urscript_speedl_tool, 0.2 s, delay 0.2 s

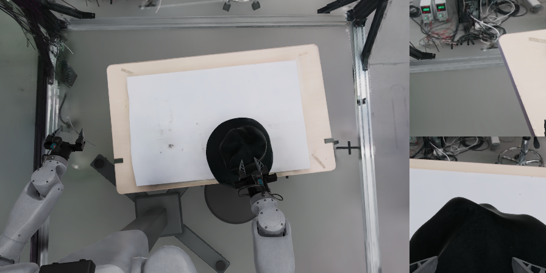R 153 1067 16, -15 62 77, 98 0 19, 42. L -533 1216 140, 2 59 81, 100 3 -5, 83. Camera 1391, 0 100 10, 100 0 0

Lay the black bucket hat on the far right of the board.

speedl(in_tool([-0.004, -0.005, 0.121, 0.07, 0.01, -0.02]), a=5) # right
rq_move(123) # right
speedl(in_tool([0.000, 0.000, 0.000, 0.00, 0.00, 0.00]), a=5) # left
rq_move(0) # left
